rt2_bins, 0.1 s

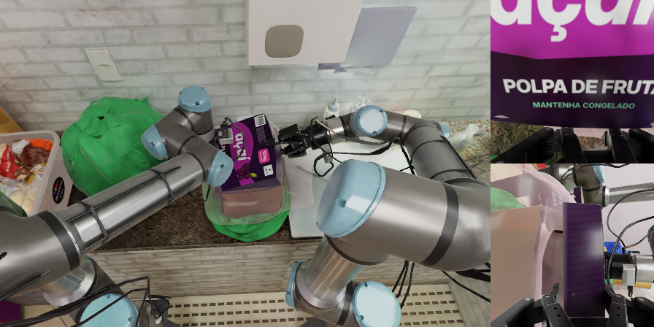R 454 -108 257, -3 94 -34, -3 34 94, 59. L 444 100 178, 0 1 -100, -100 -8 0, 36. Camera -91 -1 981, 56 -2 -83, -5 -100 0

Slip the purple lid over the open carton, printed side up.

0 128 128 128 128 128 128 199 128 128 128 128 128 128 151
